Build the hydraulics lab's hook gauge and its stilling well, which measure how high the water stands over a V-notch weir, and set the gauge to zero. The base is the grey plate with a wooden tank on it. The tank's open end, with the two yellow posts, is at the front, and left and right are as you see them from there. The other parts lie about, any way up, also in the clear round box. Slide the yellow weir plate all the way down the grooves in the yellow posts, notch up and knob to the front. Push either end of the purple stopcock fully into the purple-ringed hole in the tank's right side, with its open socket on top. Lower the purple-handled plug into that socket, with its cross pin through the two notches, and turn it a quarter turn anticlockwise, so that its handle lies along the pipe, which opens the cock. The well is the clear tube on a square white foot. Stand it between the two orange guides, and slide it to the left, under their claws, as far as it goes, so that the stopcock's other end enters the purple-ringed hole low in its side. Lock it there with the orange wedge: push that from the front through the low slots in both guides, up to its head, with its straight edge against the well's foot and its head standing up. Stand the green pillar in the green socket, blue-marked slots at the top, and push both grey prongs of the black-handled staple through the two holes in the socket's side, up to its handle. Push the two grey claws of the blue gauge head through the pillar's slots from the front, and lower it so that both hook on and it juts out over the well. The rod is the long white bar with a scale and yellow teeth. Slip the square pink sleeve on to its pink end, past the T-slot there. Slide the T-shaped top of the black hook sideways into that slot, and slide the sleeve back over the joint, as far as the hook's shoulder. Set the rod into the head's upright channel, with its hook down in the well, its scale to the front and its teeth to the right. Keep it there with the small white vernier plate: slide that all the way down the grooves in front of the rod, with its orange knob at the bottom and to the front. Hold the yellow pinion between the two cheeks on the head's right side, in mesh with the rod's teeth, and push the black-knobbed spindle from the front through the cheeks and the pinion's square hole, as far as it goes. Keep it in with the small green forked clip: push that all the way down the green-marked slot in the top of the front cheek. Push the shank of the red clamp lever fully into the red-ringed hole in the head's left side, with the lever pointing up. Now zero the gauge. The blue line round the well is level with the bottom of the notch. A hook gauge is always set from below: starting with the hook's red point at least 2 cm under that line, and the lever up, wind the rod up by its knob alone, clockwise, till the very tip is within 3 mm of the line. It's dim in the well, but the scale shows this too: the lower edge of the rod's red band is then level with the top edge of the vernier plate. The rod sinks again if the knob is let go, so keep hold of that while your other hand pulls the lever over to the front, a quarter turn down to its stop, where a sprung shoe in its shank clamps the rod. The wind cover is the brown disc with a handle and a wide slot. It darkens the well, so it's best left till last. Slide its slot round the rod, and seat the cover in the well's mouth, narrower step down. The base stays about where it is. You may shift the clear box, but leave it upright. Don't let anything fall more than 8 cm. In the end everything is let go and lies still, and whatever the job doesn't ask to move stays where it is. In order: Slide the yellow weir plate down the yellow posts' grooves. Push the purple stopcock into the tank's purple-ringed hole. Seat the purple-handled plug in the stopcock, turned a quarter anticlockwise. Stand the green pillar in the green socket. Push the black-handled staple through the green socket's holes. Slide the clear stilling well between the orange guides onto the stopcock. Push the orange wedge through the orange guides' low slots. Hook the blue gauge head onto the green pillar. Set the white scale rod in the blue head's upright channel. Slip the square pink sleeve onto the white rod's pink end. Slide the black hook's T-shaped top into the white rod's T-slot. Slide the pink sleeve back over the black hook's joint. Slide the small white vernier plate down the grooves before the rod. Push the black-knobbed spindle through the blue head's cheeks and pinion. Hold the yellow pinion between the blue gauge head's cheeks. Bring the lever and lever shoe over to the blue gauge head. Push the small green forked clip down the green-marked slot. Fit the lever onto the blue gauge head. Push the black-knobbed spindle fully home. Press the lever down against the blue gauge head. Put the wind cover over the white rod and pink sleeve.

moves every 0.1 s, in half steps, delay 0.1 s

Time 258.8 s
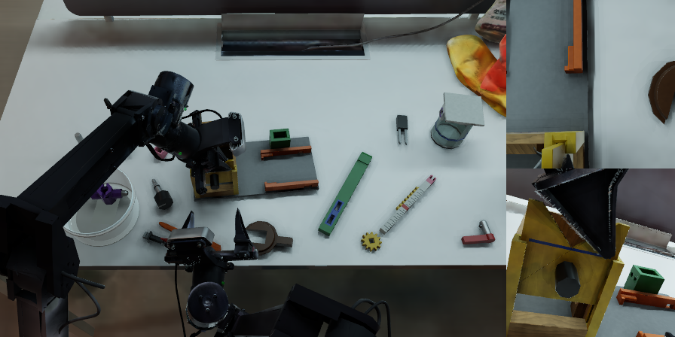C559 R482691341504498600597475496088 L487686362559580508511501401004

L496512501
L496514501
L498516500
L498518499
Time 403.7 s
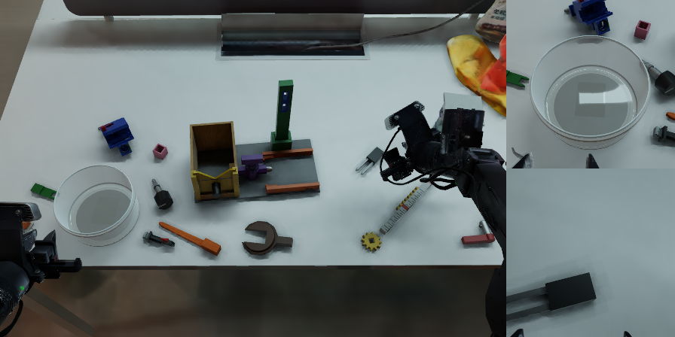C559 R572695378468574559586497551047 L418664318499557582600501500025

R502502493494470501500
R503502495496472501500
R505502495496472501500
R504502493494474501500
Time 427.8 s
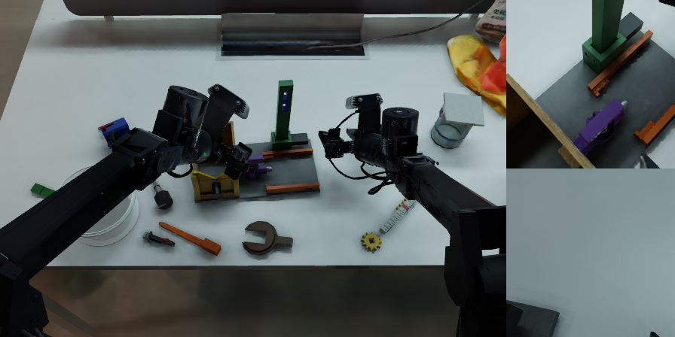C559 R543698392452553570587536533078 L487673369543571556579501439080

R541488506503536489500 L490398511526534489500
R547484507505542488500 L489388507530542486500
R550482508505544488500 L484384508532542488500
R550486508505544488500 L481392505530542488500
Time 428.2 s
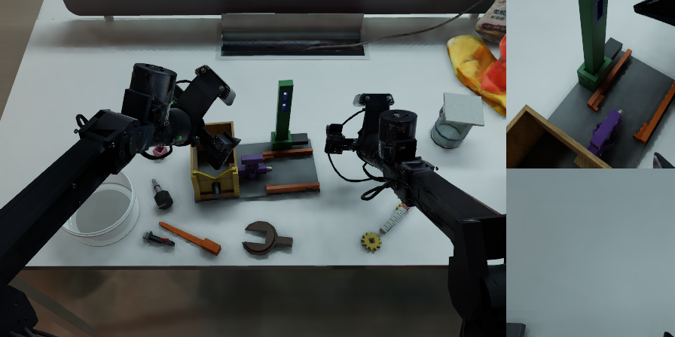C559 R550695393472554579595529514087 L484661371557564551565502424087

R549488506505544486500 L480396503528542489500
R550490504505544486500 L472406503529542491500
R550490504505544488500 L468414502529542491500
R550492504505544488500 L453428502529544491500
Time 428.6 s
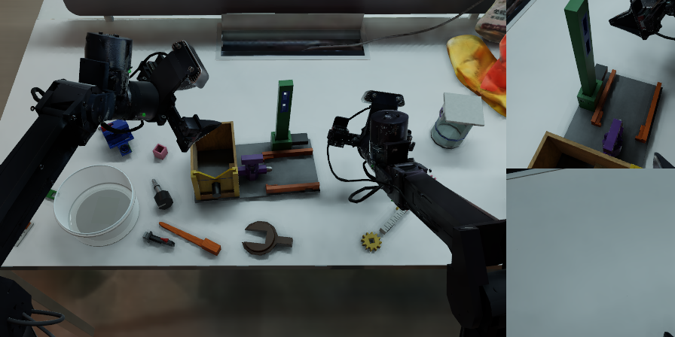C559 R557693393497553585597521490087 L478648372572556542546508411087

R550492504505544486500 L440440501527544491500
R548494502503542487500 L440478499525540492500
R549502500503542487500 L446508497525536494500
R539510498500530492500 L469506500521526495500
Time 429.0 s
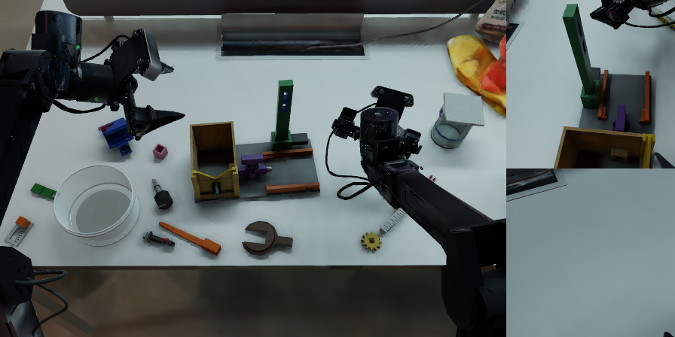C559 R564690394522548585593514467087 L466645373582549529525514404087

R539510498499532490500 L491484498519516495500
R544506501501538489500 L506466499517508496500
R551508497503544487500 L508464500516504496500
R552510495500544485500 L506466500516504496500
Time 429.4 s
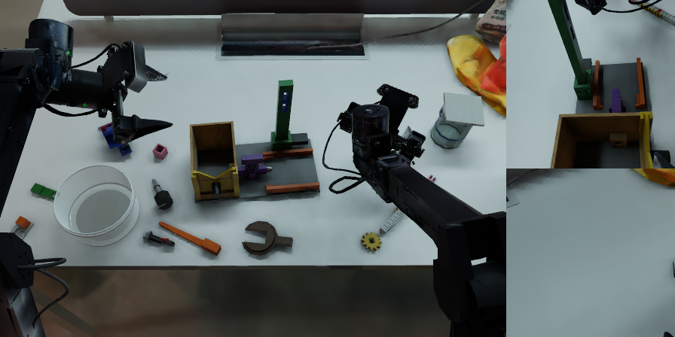C559 R570689394541545579586510450087 L463649373585548524518516403087

R555510496500546485500 L506468500514504497500
R554510494502546485500 L504466501513502495500
R556514492502546485500 L504472501511502495500
R558516492502546485500 L502482501508500498500
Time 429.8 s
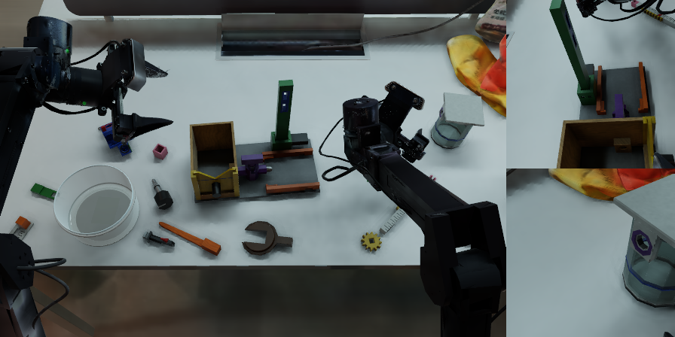C559 R578689395563539567571506430087 L463646373586546524517520403087

R560518491500544485500 L500492500
R559518489500540485500
R547516488499532488500
R539512490499526490500
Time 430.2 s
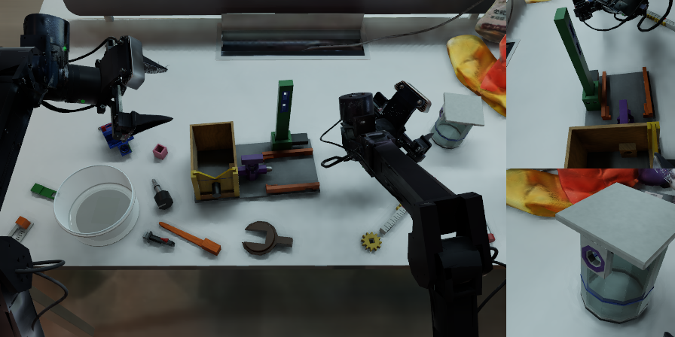C559 R587691395579532551553503415087 L464645373586544525517522404087

R533512492500520492500
R531512490498518492500
R529512491498516492500
R527510491498516490500
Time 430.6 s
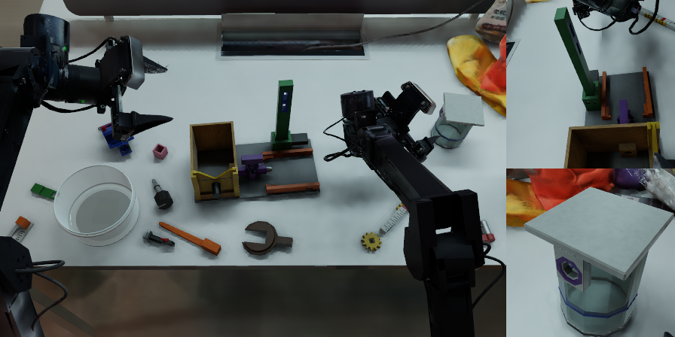C559 R591693395585530544545503411087 L464645373586544525517522404087

R527510491498516490500
R527510491498516492500
R520508491496512493500
R516508490497508495500
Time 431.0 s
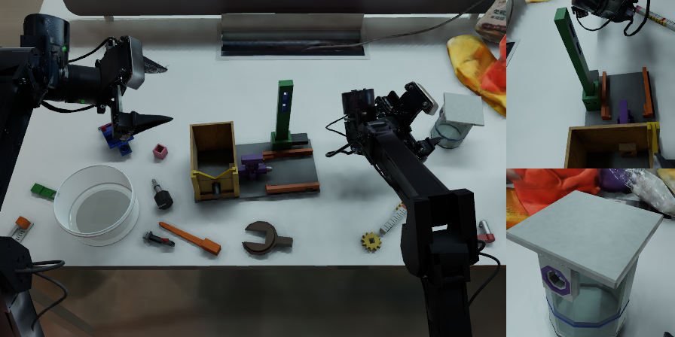C559 R594693395588528538539503408087 L464645373586544525517522404087

R512506491497506495500
R511506493497506495500
R511506493497506495500
R510504491497506495500
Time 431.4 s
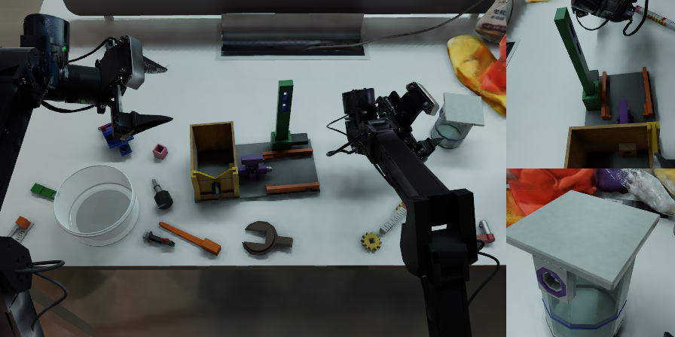C559 R594694394589528537538503408087 L463645373586545525517522404087

R509504494497504495500
R503500497
hold
hold
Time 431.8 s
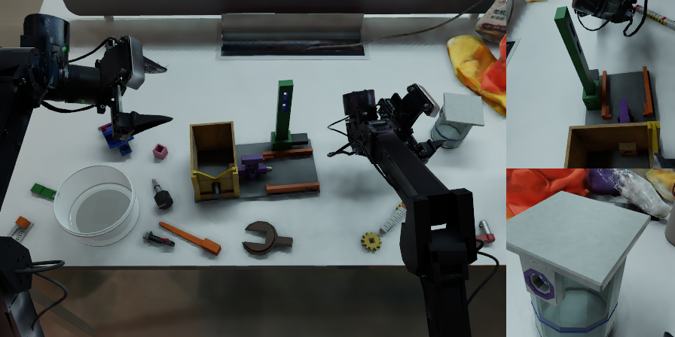C559 R595694393590526535536501407087 L463645373586545526517522404087

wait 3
R526508512
R548514519
R553514524
R547514521
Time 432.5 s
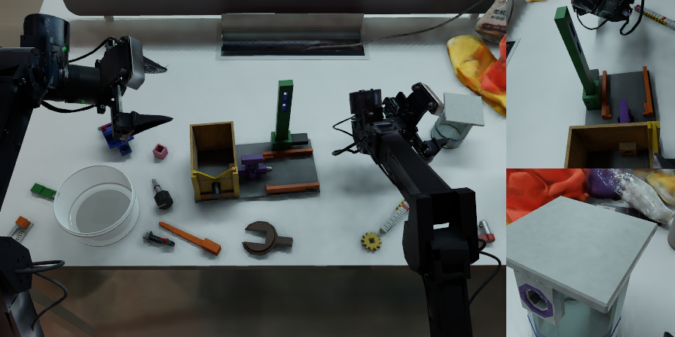C559 R600695395591525534535500406087 L463645373586545526517522404087

R530514519
R521510519501494504500
R514506515
R514504513
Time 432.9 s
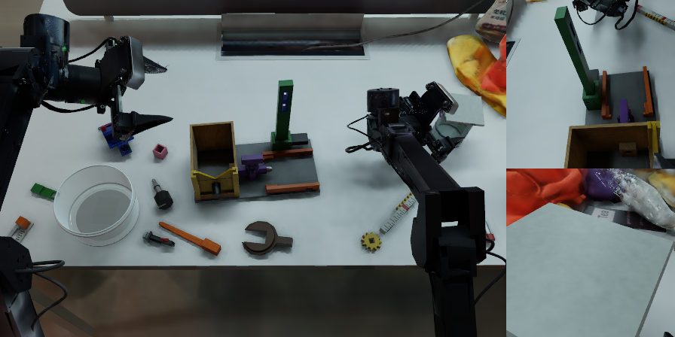C559 R607697397591525534535500406087 L463645373586545526517522404087

R511506512
R511506512
R511506512
R511504512
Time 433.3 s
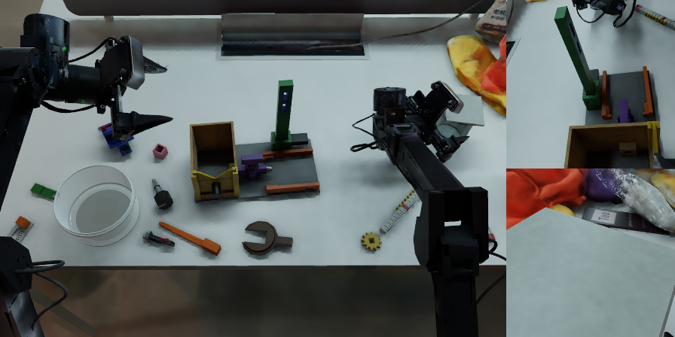C559 R610698398591526534535499406087 L463645373586545526517522404087

R511504512
R509504510
R504504509
R500502508
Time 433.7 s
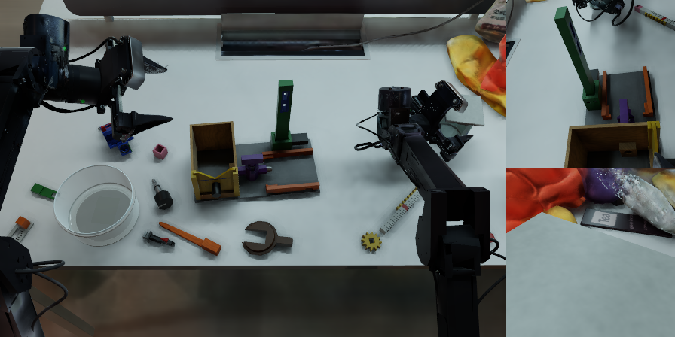C559 R612698399591526534535499406087 L463645373586545526517522404087

R498502507502498501460
R498502507502498501460
R497502505502498501460
R499502502502498501460
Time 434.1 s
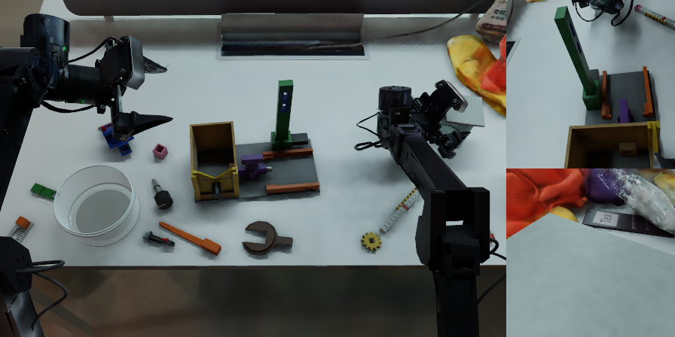C559 R612699400590526534535500406070 L463645373586545526517522404087

R499502502500498502460
R499502502500498502460
hold
hold
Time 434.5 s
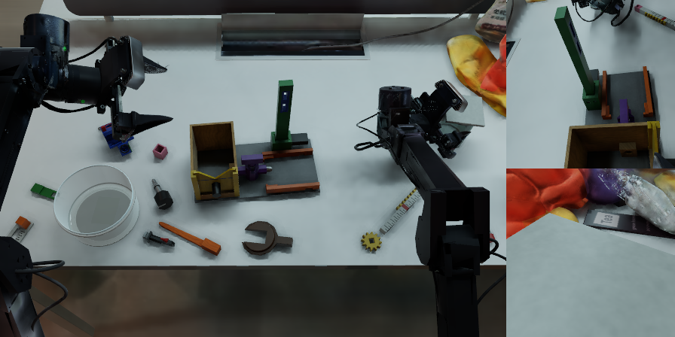C559 R612698400590525534536500407070 L463645373586545526517522404087

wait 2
R494480500
R487458497
R472426487503494505490
R461394477510492506490
R448370466521488509490
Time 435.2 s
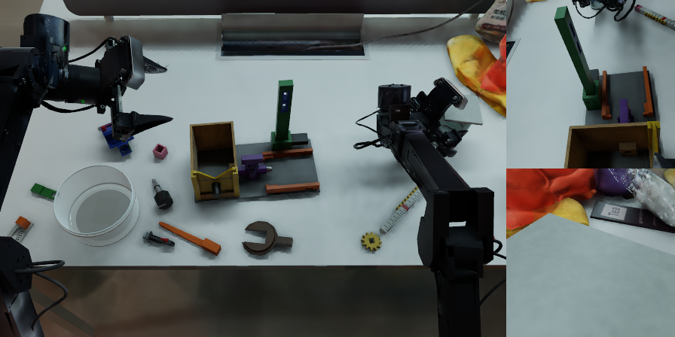C559 R608695399587531539541499409070 L463645373586545526517522404087

R440372459524486513490
R434386459525482516490
R430396458525478518490
R428402460526478520490
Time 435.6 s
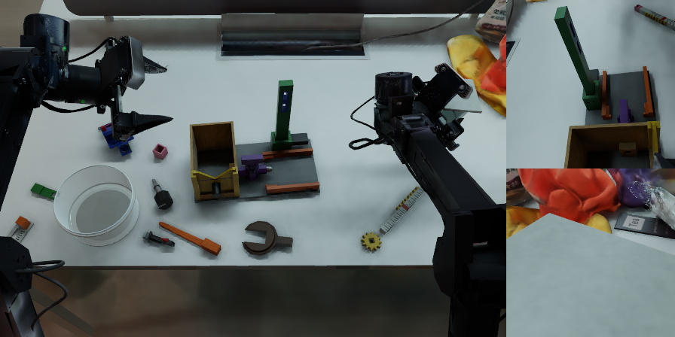C559 R596676392576537554552514416070 L463645373586545526517522404087

R429404464528478522490
R430410466528478522490
R430416468526478522490
R429420471526478522490
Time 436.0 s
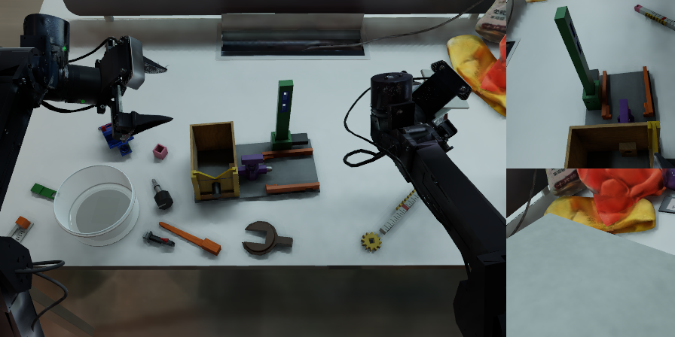C559 R581663385559540570563533429070 L463645373586545526517522404087

R427424473526476522490
R430430476526478520490
R435434481526482520490
R453446487523488517490
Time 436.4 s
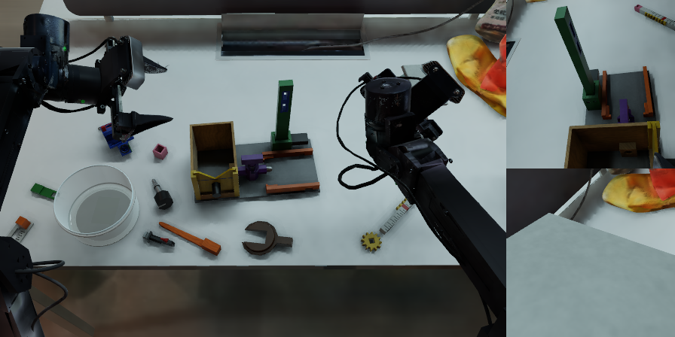C559 R566653380539539583568550445070 L463645373586545526517522404087

R453448487523488517490
R447446487523486517490
R452448489522488515490
R446448491523486517490
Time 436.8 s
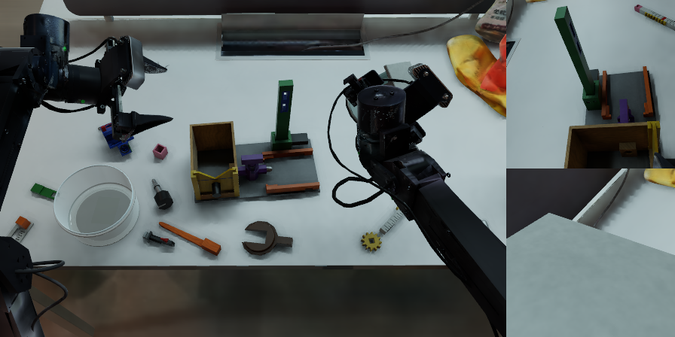C559 R555649377524536590567561458070 L463645373586545526517522404087

R444450490523486519490
R448452490521486517490
R445450493523486519490
R441452494524486521490
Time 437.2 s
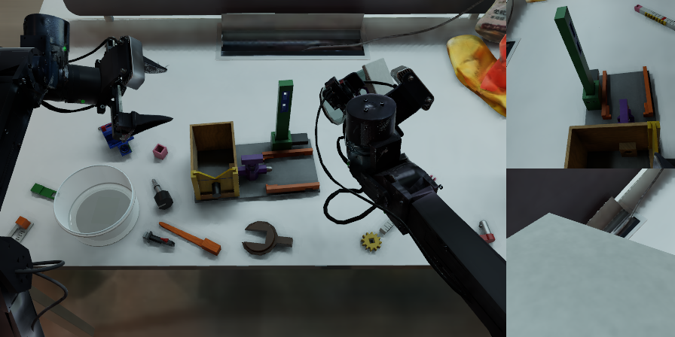C559 R544645375509531595564571471070 L463645373586545526517522404087

R445456495523486519490
R441458496523486519490
R439458497524486521490
R439458497524486521490
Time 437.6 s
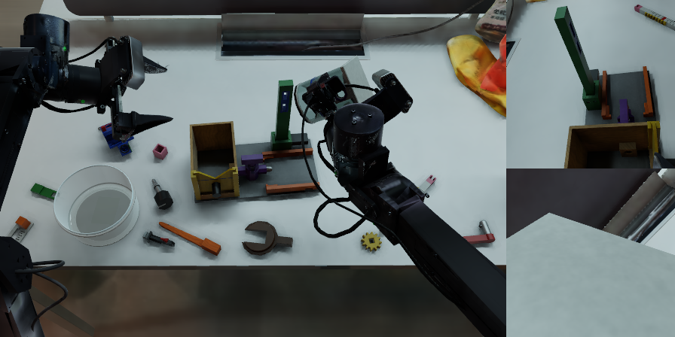C559 R532643374495523597559579484070 L463645373586545526517522404087

R435468502521486519490
R433476505521488519490
R433476505521486519490
R431478505522486521490
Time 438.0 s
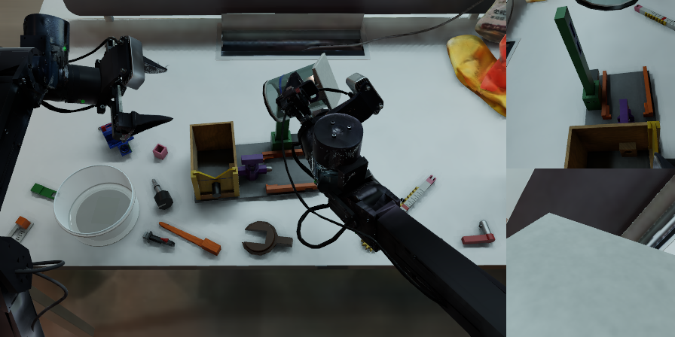C559 R518642374482514597551586497070 L463645373586545526517522404087

R432478509522486521490
R428482510522486521490
R426484510522486521490
R431478511522488521490
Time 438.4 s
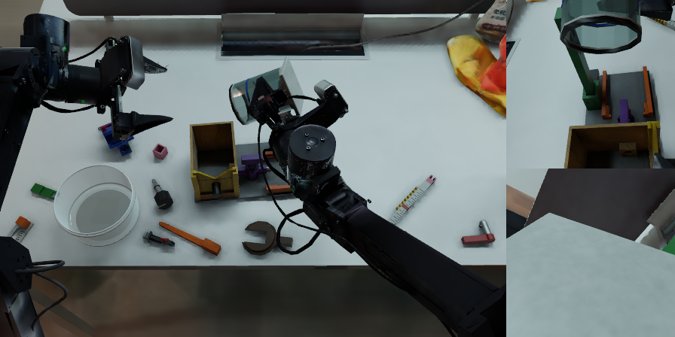C559 R504646375469506595543590508070 L463645373586545526517522404087

R443476510519490520490
R457474511519494518490
R468472510517496516490
R475474508516498513490
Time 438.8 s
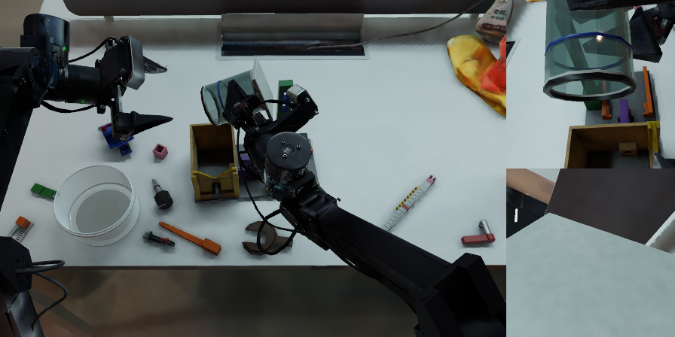C559 R493649377461498592534592517070 L463645373586545526517522404087

R479472505513500511490
R485470506513500511490
R487472505513500511490
R491472504513502509490
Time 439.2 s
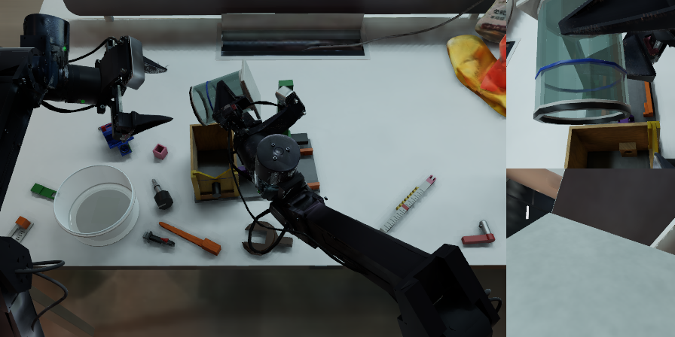C559 R488650378459494591531593520070 L463645373586545526517522404087

R491472504511502510490
R488470503511502510490
R493470504511502510490
R499470502510502508490
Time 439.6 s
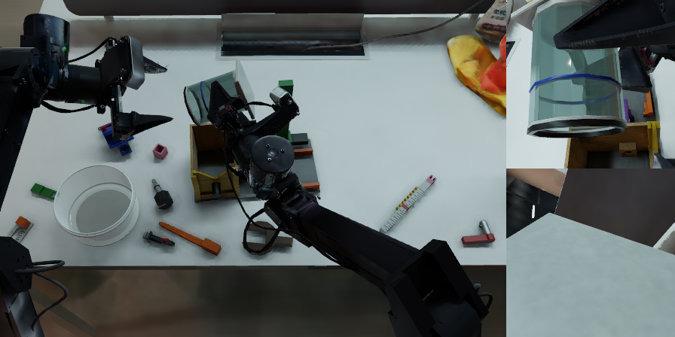C559 R485651379458492590529593521070 L463645373586545526517522404087

R502468501510502508490
R504466501510504508490
R505466503510504506490
R505468503510504506490
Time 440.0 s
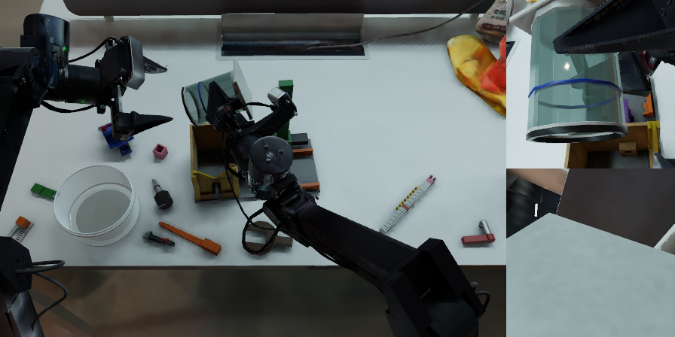C559 R485651379457492590528593522070 L463645373586545526517522404087

R505470503510504506490
R507476502507504504490
R504486501
R502494501
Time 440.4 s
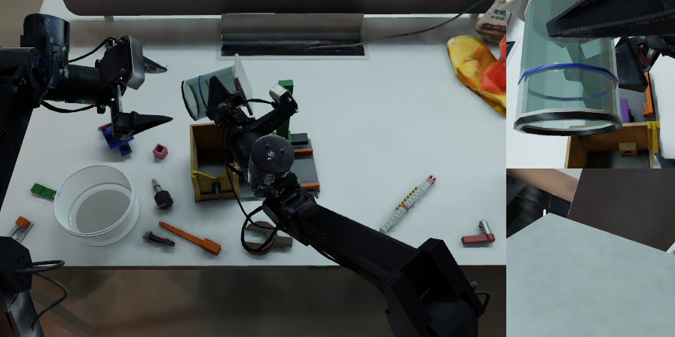C559 R485648379458488590526593525070 L463645373586545526517522404087

R502496500
R500496500
hold
hold
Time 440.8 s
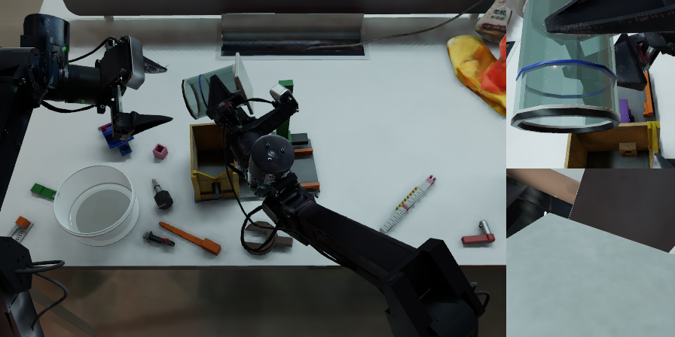C559 R485647379459487590526593525070 L463645373586545526517522404087

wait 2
L520510507
L538520513
L540520512
L530514513
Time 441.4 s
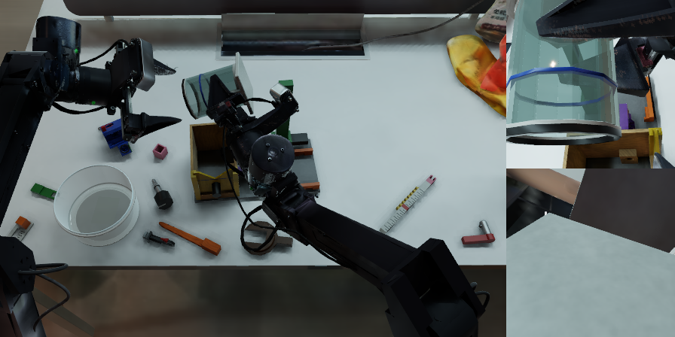C559 R485647379459487590526593525070 L468647374586545525516522404088

L524512513
L521512511
L515512509
L512510507
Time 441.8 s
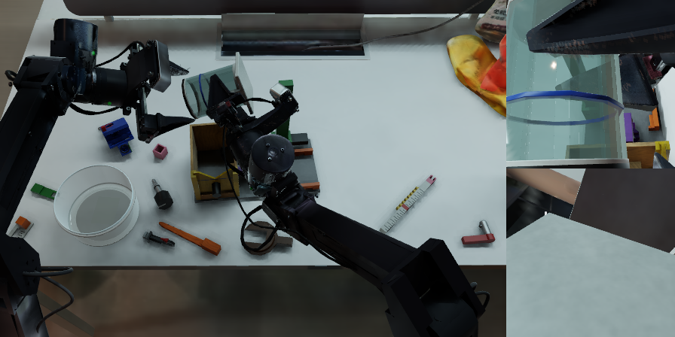C559 R485647379459487590526593526070 L472649375586545525517522404088

L510512508
L513514509
L512512507
L512514507
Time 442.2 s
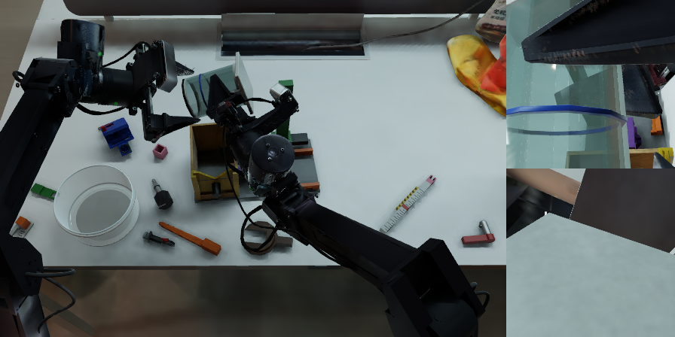C559 R485647379459487590526593526070 L474649376586544526517523404088

L511514510
L508514508
L505510505
L501508504
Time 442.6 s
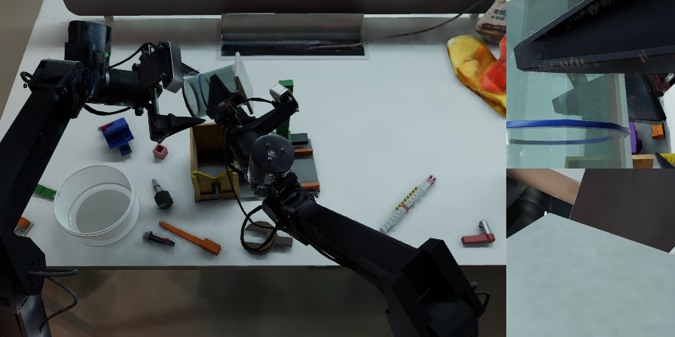C559 R485647379459487590526593525070 L476650377586544525517522404088

L501508504500500500460
L501506504500500500460
L501504504500500500460
L502504501500500498460
